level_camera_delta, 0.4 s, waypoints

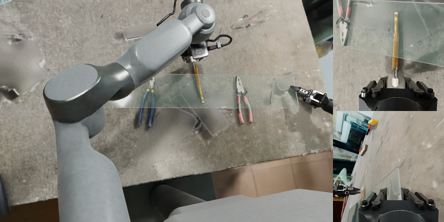R 628 845 289, -75 37 54, 46 89 2, 31. L 238 832 371, 27 96 5, -94 28 -20, 35. Camera 867, 16 96 21, 99 -16 0

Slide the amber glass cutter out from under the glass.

R502496498501499499480 L502507502501499501499
